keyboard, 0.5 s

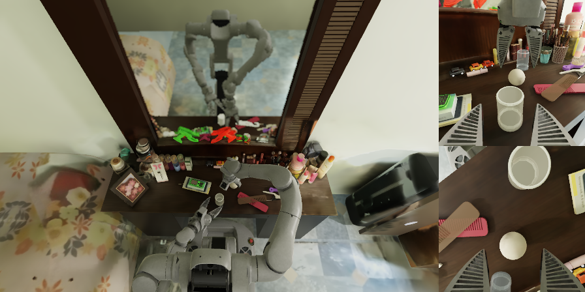R 60 1379 636, 10 98 19, -84 -2 54, 89. L -56 1384 497, 49 44 75, 84 0 -54, 84. Camera 1468, -2 83 56, 100 2 0

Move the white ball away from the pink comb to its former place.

R> d5 f32 w7
